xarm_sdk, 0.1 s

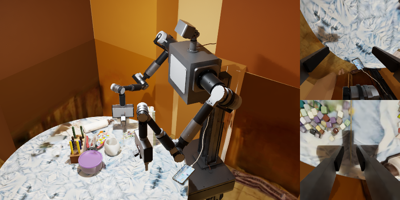R 412 -189 52, 1 0 -100, 97 -26 1, 23. L 463 429 290, 0 2 -100, 0 -100 -2, 82. Camera 782 1414 1386, -28 -78 -56, -94 34 0
right.set_servo_cartesian([412.4, -189.2, 51.9, 179.3, 0.0, 75.1])
right.set_gripper_position(236)
left.set_servo_cartesian([463.3, 429.5, 289.8, -178.9, -0.1, -0.2])
left.set_gripper_position(850)

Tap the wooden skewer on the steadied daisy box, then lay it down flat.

right.set_servo_cartesian([411.2, -190.3, 35.5, 179.5, 0.3, 75.0])
right.set_gripper_position(222)
left.set_servo_cartesian([463.3, 429.6, 289.6, -178.8, 0.0, -0.2])
